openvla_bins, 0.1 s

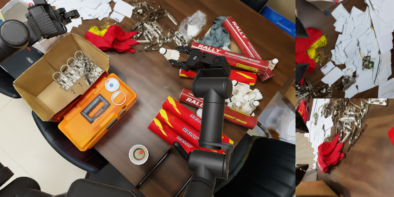R 113 -188 995, -62 -34 71, -56 82 -10, 53. L -312 -328 905, 3 -39 92, 91 -37 -19, 45. Camera 1169, 0 -21 -98

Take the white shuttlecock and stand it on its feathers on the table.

128 128 128 128 128 128 116 172 140 133 130 149 138 109
